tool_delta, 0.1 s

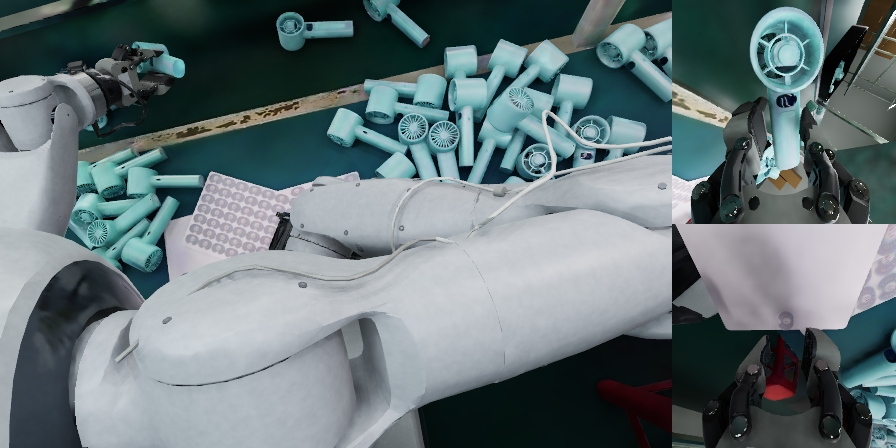R -103 758 115, 0 100 -1, 34 1 94, 35. L -447 656 460, 35 63 69, 8 -76 65, 31. Camera 800, -18 96 22, 98 18 0

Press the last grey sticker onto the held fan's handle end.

R501499503500500500499 L499501500500500499478
